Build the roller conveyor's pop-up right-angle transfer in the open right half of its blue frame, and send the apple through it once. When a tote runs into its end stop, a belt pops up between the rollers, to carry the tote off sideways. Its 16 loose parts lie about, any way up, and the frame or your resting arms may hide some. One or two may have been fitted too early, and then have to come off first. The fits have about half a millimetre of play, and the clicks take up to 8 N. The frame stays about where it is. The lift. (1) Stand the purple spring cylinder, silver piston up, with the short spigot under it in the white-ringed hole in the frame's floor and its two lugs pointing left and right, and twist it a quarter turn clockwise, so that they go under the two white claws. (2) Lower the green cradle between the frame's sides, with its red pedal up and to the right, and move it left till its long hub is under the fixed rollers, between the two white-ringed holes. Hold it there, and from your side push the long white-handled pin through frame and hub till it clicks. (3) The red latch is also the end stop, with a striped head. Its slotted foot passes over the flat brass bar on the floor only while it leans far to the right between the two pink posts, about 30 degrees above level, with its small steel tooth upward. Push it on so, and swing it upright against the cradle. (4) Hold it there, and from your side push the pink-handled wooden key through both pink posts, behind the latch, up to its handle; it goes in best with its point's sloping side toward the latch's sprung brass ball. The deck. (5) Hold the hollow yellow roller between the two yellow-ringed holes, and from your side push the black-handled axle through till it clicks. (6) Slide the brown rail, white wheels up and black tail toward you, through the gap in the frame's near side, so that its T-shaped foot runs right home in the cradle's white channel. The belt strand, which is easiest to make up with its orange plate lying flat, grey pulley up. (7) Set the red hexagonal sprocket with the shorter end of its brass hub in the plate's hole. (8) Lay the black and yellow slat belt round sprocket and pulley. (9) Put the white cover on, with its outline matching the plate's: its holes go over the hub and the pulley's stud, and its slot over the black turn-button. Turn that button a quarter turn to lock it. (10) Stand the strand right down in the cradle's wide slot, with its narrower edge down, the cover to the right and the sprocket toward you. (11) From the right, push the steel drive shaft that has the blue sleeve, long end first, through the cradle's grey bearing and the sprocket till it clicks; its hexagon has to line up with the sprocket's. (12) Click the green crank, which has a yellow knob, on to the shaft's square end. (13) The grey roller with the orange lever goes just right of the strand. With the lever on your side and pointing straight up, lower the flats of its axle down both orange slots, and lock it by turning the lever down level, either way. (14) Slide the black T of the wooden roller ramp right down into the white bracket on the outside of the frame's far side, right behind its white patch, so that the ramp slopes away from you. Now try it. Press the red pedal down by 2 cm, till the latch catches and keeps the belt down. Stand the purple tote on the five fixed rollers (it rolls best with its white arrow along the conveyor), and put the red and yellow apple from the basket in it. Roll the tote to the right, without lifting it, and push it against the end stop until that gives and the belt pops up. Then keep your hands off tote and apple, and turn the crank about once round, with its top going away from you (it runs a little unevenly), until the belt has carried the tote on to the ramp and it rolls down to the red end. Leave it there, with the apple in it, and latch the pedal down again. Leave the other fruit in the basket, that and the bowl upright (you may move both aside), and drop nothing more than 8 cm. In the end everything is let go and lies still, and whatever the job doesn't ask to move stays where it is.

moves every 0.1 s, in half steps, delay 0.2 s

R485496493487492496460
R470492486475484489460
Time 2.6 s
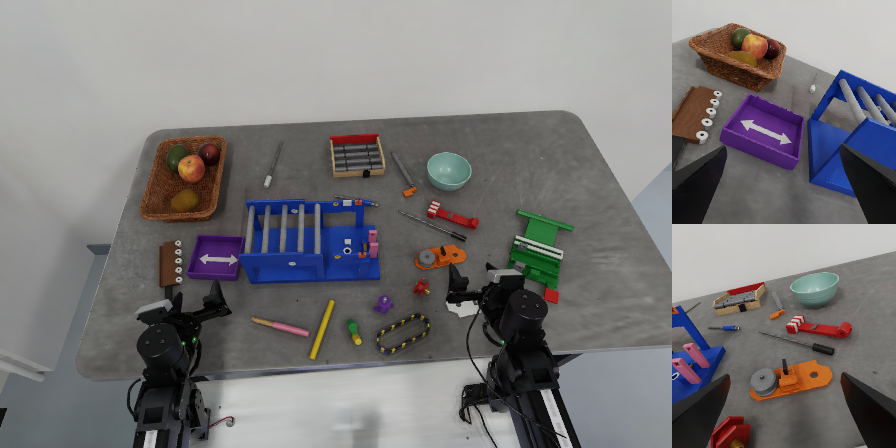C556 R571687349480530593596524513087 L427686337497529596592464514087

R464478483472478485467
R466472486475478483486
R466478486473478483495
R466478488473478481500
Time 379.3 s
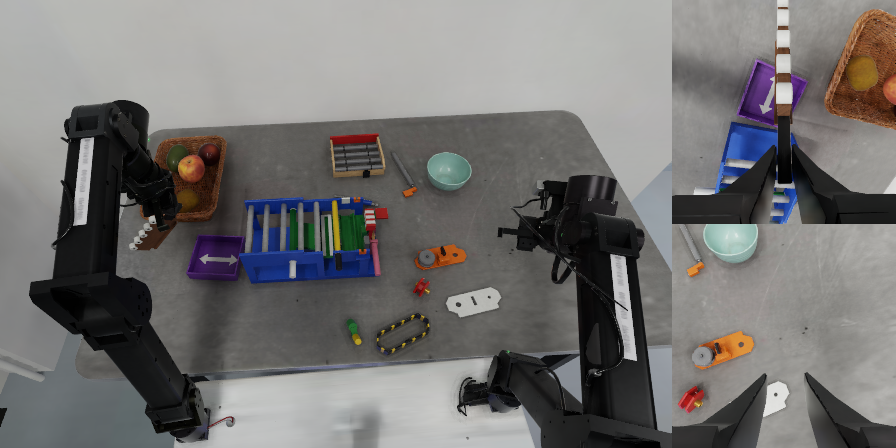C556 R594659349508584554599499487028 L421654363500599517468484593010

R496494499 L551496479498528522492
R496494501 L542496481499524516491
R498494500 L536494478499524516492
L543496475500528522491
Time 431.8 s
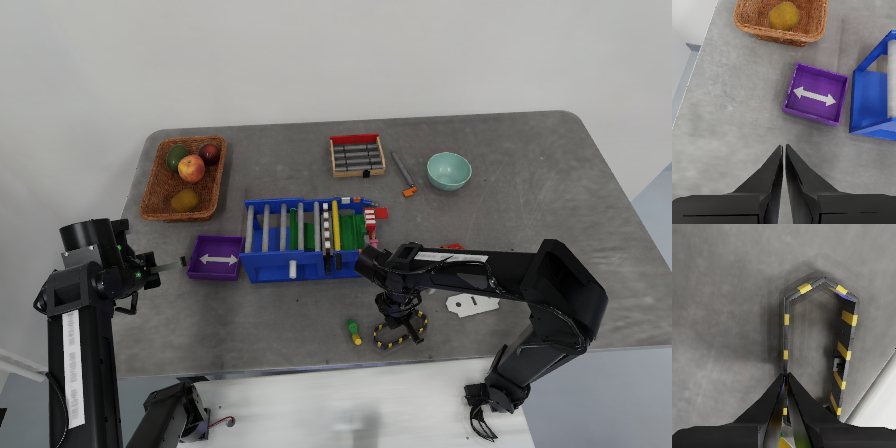C556 R528707326499600500544501410002 L413661334488583555597498524000

R511420565496506497499
R520418571497506495499
R532420573496508497499
R540424572496508497499
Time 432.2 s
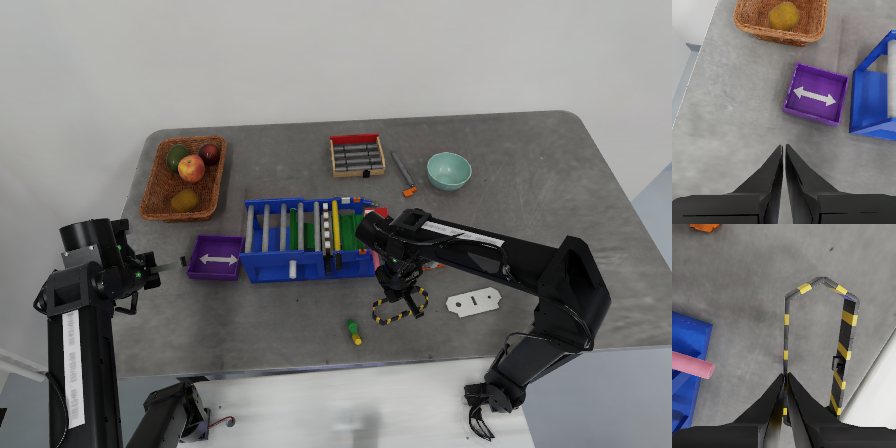C556 R528692336498600501540501408002 L413661334488583555597498524000

R545450567494506497499
R544474559494506497499
R543486554494504497499
R543502554496504499499
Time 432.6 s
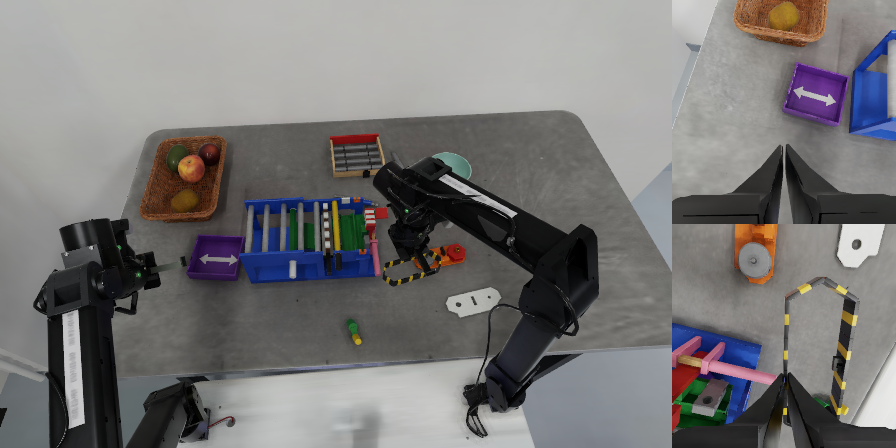C556 R535680351499600500533501406002 L413661334488583555597498524000

R543520553498504502499
R543532553498506502499
R524520537
R525524531
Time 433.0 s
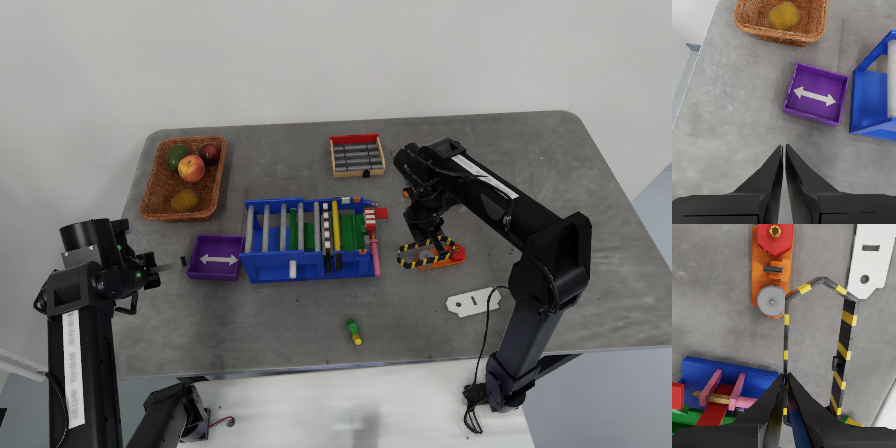C556 R544682361501600498528498404002 L413661334488583555597498524000

R532532536500502502499
R543542544500506502499
R527532529
R521528520
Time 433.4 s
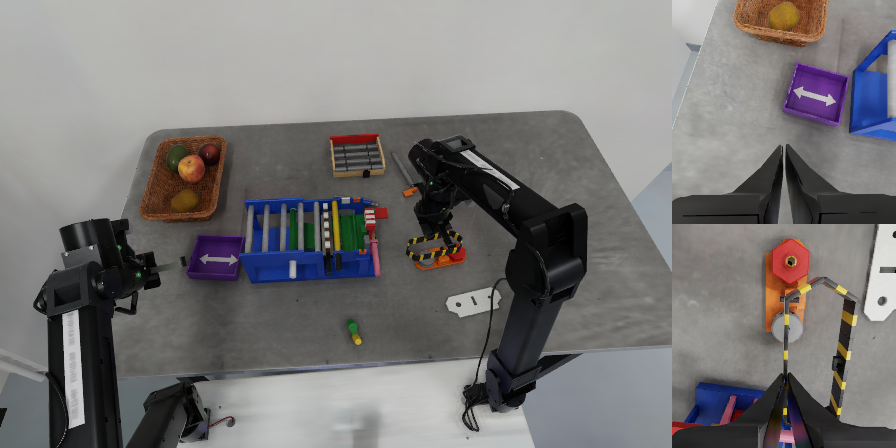C556 R551687368500600498524498403002 L413661334488583555597498524000

R521530518500500502499
R523534518
R518528515
R510518510
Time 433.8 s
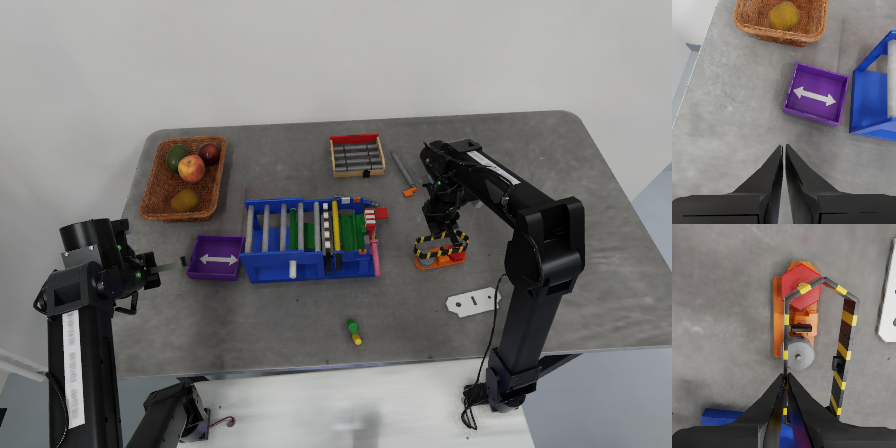C556 R556692372500600498522498403002 L413661334488583555597498524000

R503518505
R500520502
R498522502
R498520502
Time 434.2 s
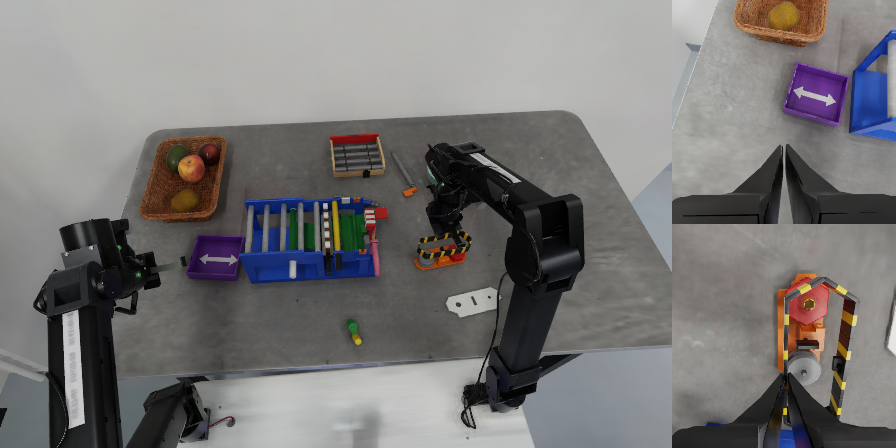C556 R558695373500600499522499402002 L413661334488583555597498524000

R498520502
R498520502
R498514502
R498508502
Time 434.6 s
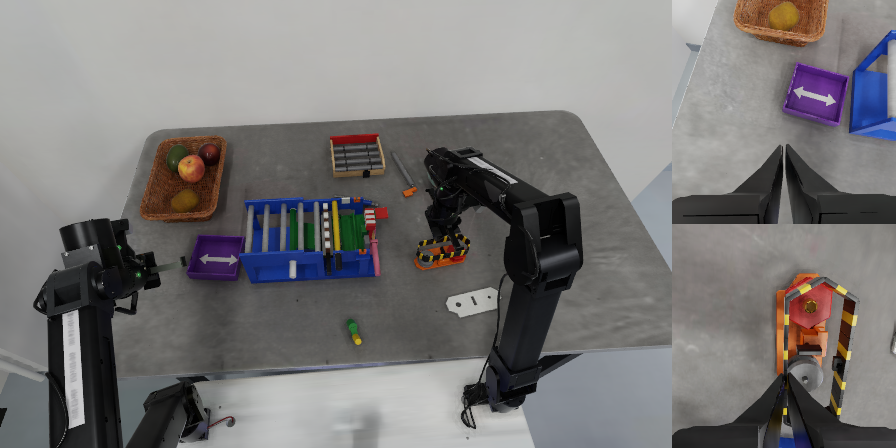C556 R558699373500600498522498403002 L413661334488583555597498524000

R498504502
R498504502
hold
hold
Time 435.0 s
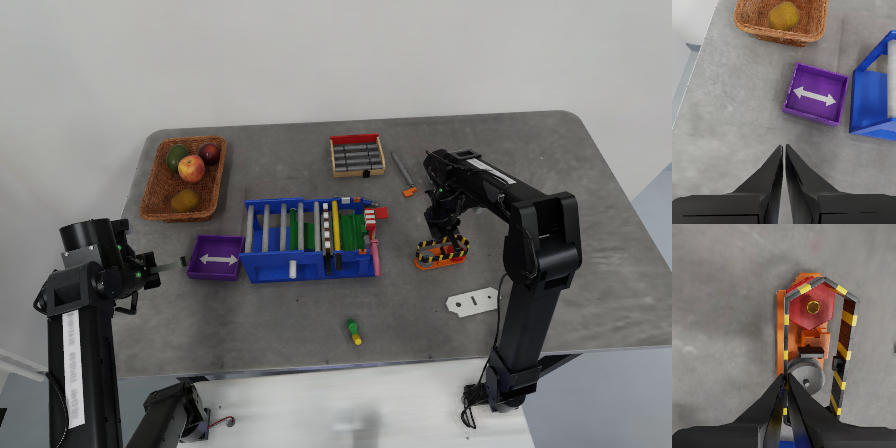C556 R558700373500600498523498403002 L413661334488583555597498524000

hold
hold
R504506503502502500499
R506510503
R506514501
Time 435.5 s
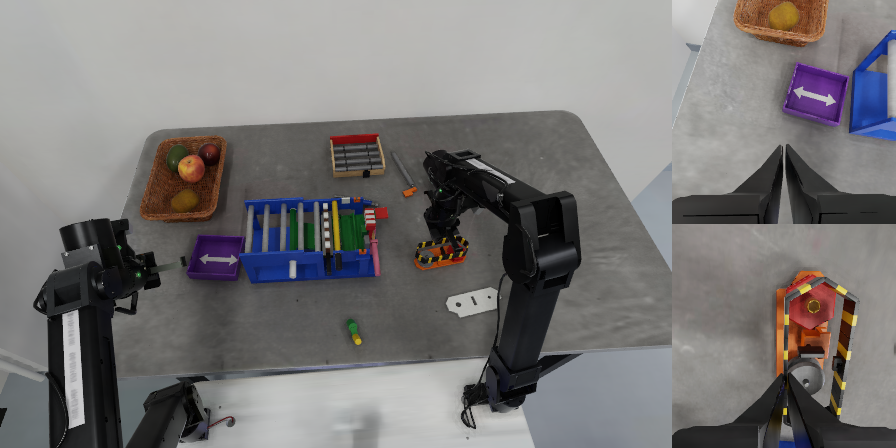C556 R558700373500600498523498403002 L413661334488583555597498524000

R506516499502502500499
R504512499
R502506498
hold
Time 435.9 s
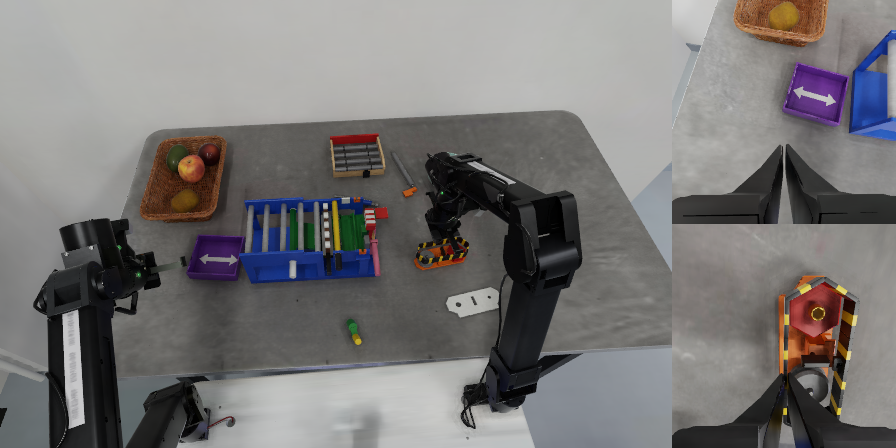C556 R559703374499600499522499402002 L413661334488583555597498524000

hold
hold
hold
hold
R500504500
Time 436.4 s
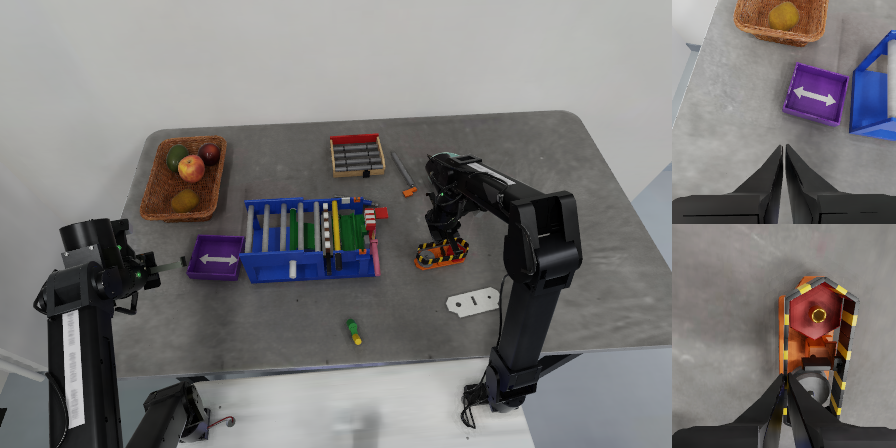C556 R559703374499600499522500402002 L413661334488583555597498524000

R500508500
R500512500
R500514500
R500514500
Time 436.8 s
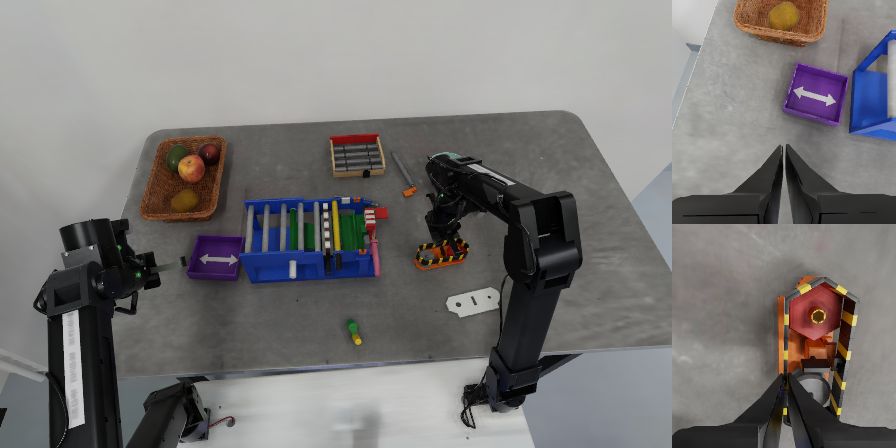C556 R559704374499600500522500402002 L413661334488583555597498524000

R500516502
R500518502
R500518502
R500500500
